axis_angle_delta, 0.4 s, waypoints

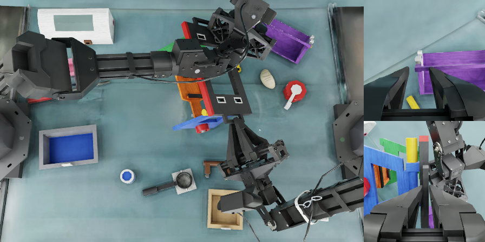R 8 -111 136, 89 44 16, 16 -62 77, 7. L 280 -164 109, 76 -47 -45, -54 -84 -3, 25. Camera -155 2 783, 26 0 -97, 1 -100 0

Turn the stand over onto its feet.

right rotation: 0.87 0.31 0.39 0.1; gripper: 0.0
left position: -0.1 -0.4 3.8; rotation: -0.67 0.55 0.49 0.3; gripper: 2.6
